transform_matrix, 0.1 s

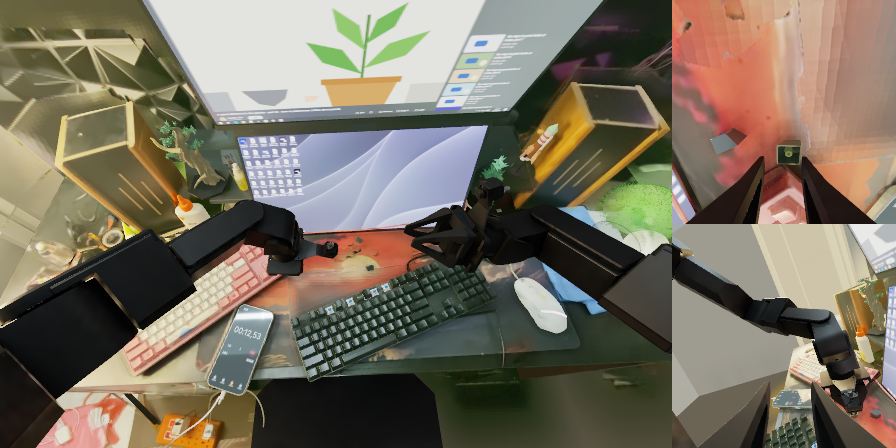R 440 -99 244, -7 98 21, 92 14 -37, 31. L 484 125 22, 0 -2 -100, -100 3 0, 28. Base. Camera 218 24 655, 51 0 -86, -1 -100 -1
right matrix: 0.390 0.918 -0.067 0.440 -0.169 0.143 0.975 -0.099 0.905 -0.369 0.211 0.244; gripper: 0.031
left matrix: -0.030 -1.000 0.004 0.484 -0.999 0.030 -0.018 0.125 0.018 -0.004 -1.000 0.022; gripper: 0.028
base: 0.000 0.000 0.000

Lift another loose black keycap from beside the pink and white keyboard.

right matrix: 0.391 0.918 -0.068 0.440 -0.170 0.144 0.975 -0.099 0.904 -0.370 0.213 0.244; gripper: 0.032
left matrix: -0.036 -0.999 0.003 0.483 -0.999 0.035 -0.024 0.119 0.024 -0.004 -1.000 0.021; gripper: 0.030
